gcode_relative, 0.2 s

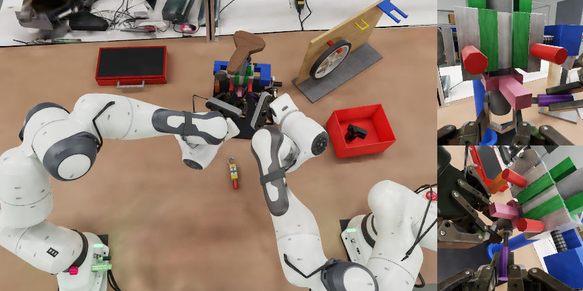R 471 -143 256, 79 39 -48, 60 -33 73, 15. L 507 -84 226, 84 -51 -19, -52 -86 0, 39. Camera -164 24 1267, 41 -2 -91, -6 -100 -1

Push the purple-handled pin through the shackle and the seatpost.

T1 G91 G1 X3.5 Y6.4 Z0.2 A0.0 B0.0 C0.0 S0.4
T2 G91 G1 X0.0 Y0.0 Z0.0 A0.0 B0.0 C0.0 S0.1
